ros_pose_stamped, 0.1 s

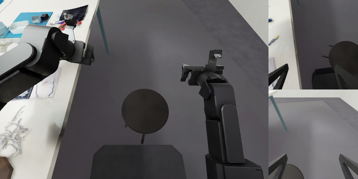R 552 -231 44, 93 0 -37, 0 -100 0, 99. L 556 229 95, 51 -6 -86, -16 -99 -2, 90. Base. Camera 217 25 431, 50 0 -86, 0 -100 0
right_pose: {position: {x: 0.5519, y: -0.2314, z: 0.0442}, orientation: {x: -0.828, y: 0.001, z: -0.561, w: 0.001}}
right_gripper: {position: 0.0990}
left_pose: {position: {x: 0.5560, y: 0.2294, z: 0.0952}, orientation: {x: 0.961, y: -0.079, z: 0.264, w: 0.010}}
left_gripper: {position: 0.0902}
base: {forward: 0.0000, left: 0.0000, turn_left: 0.000}

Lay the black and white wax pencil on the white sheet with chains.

left_pose: {position: {x: 0.5663, y: 0.2534, z: 0.0914}, orientation: {x: 0.964, y: -0.129, z: 0.230, w: 0.018}}
left_gripper: {position: 0.0801}
